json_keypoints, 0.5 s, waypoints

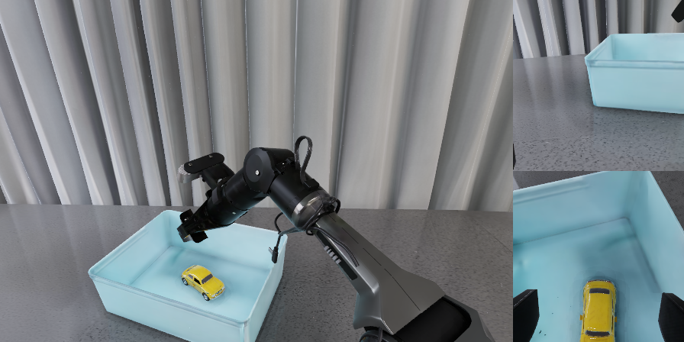R 491 81 163, 44 56 -70, 78 -62 -1, 76. L 177 280 124, 99 -9 -8, -9 -99 -4, 99. Camera 7 -24 477, 92 0 -39, 0 -100 -1
{"right": {"points": [437.9, 14.2, 247.6, 453.2, 111.2, 163.4, 528.3, 51.2, 162.8]}, "left": {"points": [57.6, 291.2, 133.2, 171.2, 221.2, 121.9, 182.2, 339.6, 126.5]}}

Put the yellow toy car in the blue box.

{"right": {"points": [438.4, 14.6, 247.8, 453.7, 111.6, 163.6, 529.0, 51.4, 163.2]}}
